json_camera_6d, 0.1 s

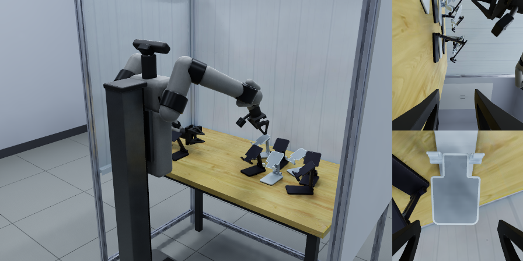R 332 -3 1978, 35 84 42, -29 -33 90, 83. L 34 39 2036, 82 19 -54, -1 -94 -34, 38. Camera 821, 0 -94 -34
{"right": {"position": [0.332, -0.003, 1.978], "rotation": [-0.892, 0.433, -0.130, -0.291, -0.330, 0.898], "gripper": 0.083}, "left": {"position": [0.034, 0.039, 2.036], "rotation": [0.571, -0.286, 0.769, -0.011, -0.940, -0.341], "gripper": 0.038}}

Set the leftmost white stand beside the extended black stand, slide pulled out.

{"right": {"position": [0.337, 0.007, 1.981], "rotation": [-0.893, 0.430, -0.133, -0.293, -0.330, 0.897], "gripper": 0.085}, "left": {"position": [0.034, 0.039, 2.036], "rotation": [0.572, -0.287, 0.769, -0.011, -0.940, -0.342], "gripper": 0.038}}
